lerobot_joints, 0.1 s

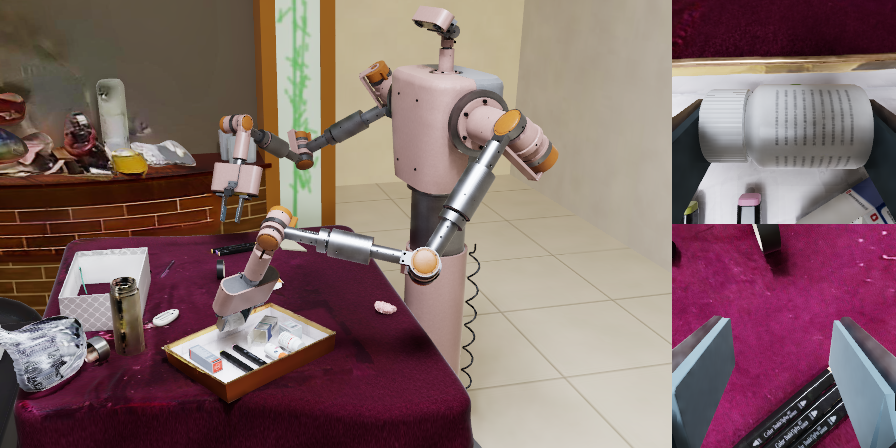R joints 144 -61 -118 -85 62 96 -25, 544 -271 137, 29 39 -88, 82 -58 1, 40. L joints -132 -77 130 -71 -53 73 37, 651 219 57, 21 -48 -85, -92 -39 -1, 58. Camera 945 1739 857, -32 -88 -34, -94 34 0
{"right_j1.pos": 144.4, "right_j2.pos": -60.9, "right_j3.pos": -117.9, "right_j4.pos": -84.6, "right_j5.pos": 61.8, "right_j6.pos": 96.3, "right_j7.pos": -25.0, "right_grip.pos": 52, "left_j1.pos": -131.5, "left_j2.pos": -77.0, "left_j3.pos": 129.6, "left_j4.pos": -71.3, "left_j5.pos": -52.6, "left_j6.pos": 72.8, "left_j7.pos": 37.4, "left_grip.pos": 74}

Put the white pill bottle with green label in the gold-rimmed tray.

{"right_j1.pos": 144.4, "right_j2.pos": -60.9, "right_j3.pos": -117.9, "right_j4.pos": -84.6, "right_j5.pos": 61.8, "right_j6.pos": 96.3, "right_j7.pos": -25.0, "right_grip.pos": 52, "left_j1.pos": -130.5, "left_j2.pos": -77.5, "left_j3.pos": 129.3, "left_j4.pos": -68.7, "left_j5.pos": -52.7, "left_j6.pos": 70.8, "left_j7.pos": 39.5, "left_grip.pos": 69}
